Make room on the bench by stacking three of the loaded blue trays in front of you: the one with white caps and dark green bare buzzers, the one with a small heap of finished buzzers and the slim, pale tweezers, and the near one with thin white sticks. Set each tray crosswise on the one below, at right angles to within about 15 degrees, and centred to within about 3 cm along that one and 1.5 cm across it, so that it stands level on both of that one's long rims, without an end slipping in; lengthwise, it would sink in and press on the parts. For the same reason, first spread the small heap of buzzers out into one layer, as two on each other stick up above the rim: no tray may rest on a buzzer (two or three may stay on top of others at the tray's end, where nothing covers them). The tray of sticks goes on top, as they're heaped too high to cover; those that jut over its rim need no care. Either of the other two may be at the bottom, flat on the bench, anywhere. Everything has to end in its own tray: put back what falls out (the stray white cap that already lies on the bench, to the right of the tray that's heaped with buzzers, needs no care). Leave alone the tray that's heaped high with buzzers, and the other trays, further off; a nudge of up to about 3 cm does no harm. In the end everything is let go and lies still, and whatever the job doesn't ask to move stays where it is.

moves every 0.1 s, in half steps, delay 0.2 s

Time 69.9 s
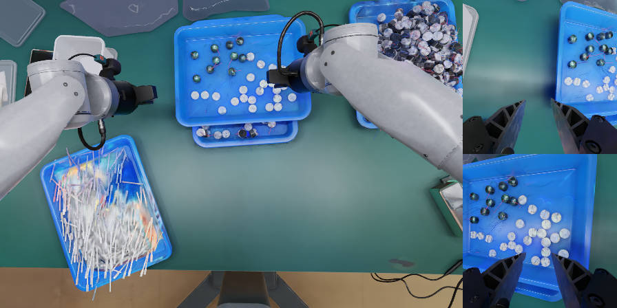C585 R527688303473595516596526510033e587593236 L450687293524595521596474510033e400596216

R472494484502496500500 L482498476
R470494483 L480498476500498500500
R472494482 L480498476
R477494486 L484498481
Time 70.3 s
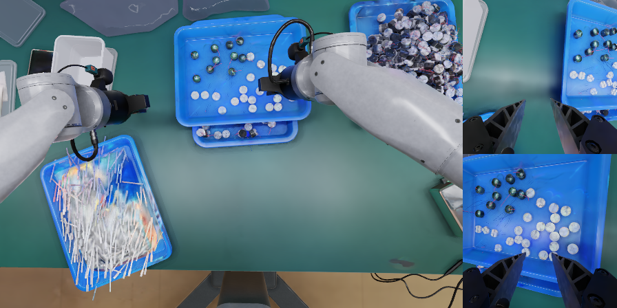C585 R522687299473595515596525511033e587592236 L447687288523595522596474512033e397595212

R479494486500498502500 L484498481500498502500
R476494484 L482500480
R474494482502498500500 L482500476500496500500
R472494482502496500500 L482498476
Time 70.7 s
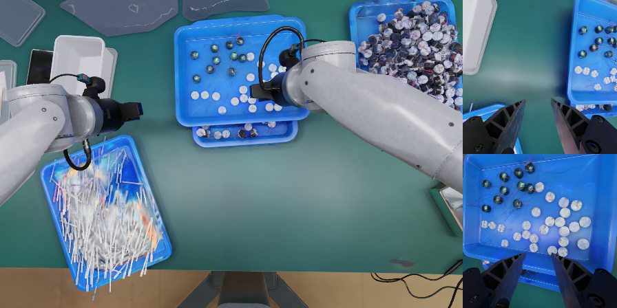C585 R518687296473595515596526512033e586592236 L444686284522595522596474513033e394595207

R470492483 L482498476
R472494482 L480498476502498500500
R472494482500498502500 L482498476
R478494484 L486500481
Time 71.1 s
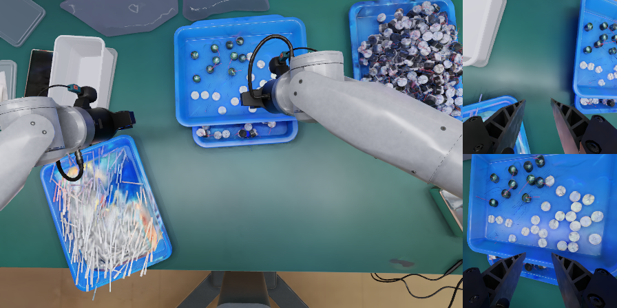C585 R513686292473595515596525514033e585591236 L440686280522595523595474515033e391595202

R479494486502498500500 L486500481500498500500
R474494484 L484500477
R470494481500496502500 L480500476500498500500
R472496482 L482498476500498500500
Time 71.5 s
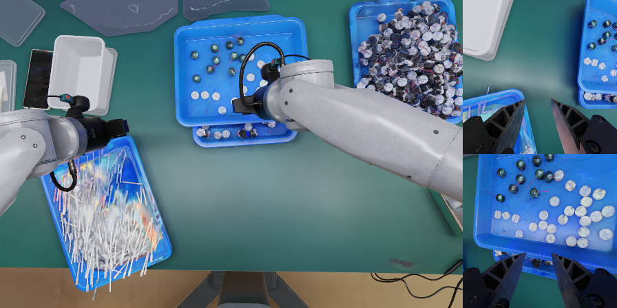C585 R510686290472595516596525515033e585591237 L438685276522595524595474516033e390595197

R474496482 L484498475
R474496480500498500500 L482500476500498500500
R472496480500496500500 L482500476
R476496484 L486500479500498500500
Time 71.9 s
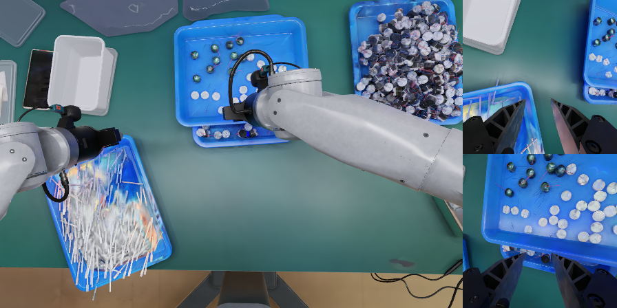C585 R505686285472595515595526516033e583591237 L433685271522595524595474518033e388595191

R476496484 L486500481
R476498482502498500500 L484502477500496500500
R472498480e494512503 L482502476
R474498478500496500500e496514502 L482502476
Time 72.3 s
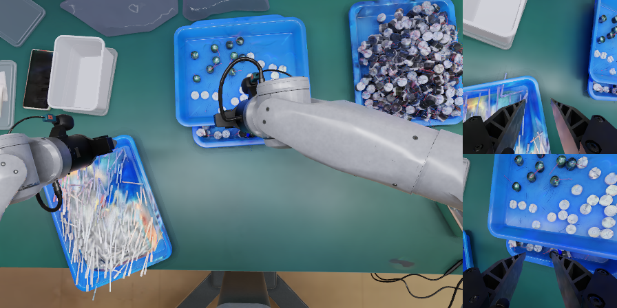C585 R500685282472595515595526518033e581591238 L430685267521594525595474519033e386595185

R472498479 L484500475500498500500
R474498480500498502500 L484500475
R472498479502496502500 L481502474500498500500
R478500482 L486502479
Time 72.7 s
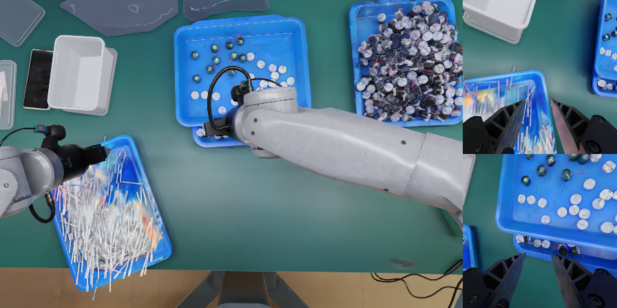C585 R496685279471595515595526519033e580593239 L427685263520594526594474521033e386595179

R478498482 L486502479500498500500
R476498482 L486502477
R472500479500498500500 L483504473500498500500
R474500478 L483504473
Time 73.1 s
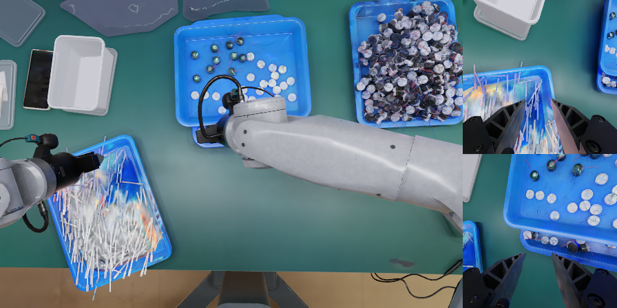C585 R492685276471594515594526521033e578593239 L424685259520594527594474522033e385595174

R474500478500496500500e490516503 L483504473500496498500
R474498478e492516503 L483502473
R472500477 L481502474
R476500482500498502500 L486502479498498500500
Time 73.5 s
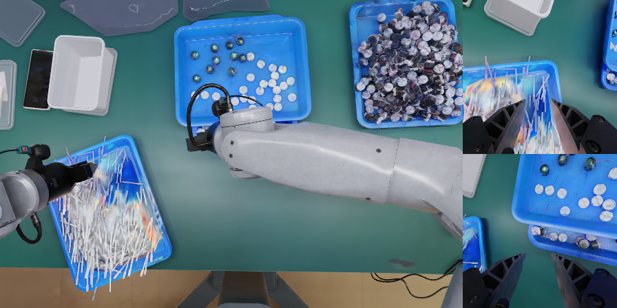C585 R487686272471595515594525522033e576595240 L420685254520594528594474524033e385595168

R478500482 L486504479
R476500482500496502500 L486504477500498500500
R474500478 L484502475e504486476
R474500478 L483504473500498500500e504484478
